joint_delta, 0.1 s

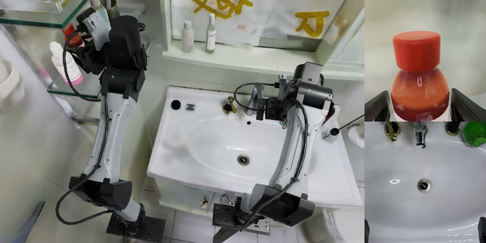R joints -12 77 99 -84 -6 -11, 256 -301 313, 46 -11 -88, -23 -97 1, 98. L joints -1 89 113 -24 -80 1, 350 276 542, 42 91 0, 91 -42 -1, 56. Camera -144 29 881, 57 -3 -82, -7 -100 -1

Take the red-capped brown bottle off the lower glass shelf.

R500500500500500501500 L506514512501492499499
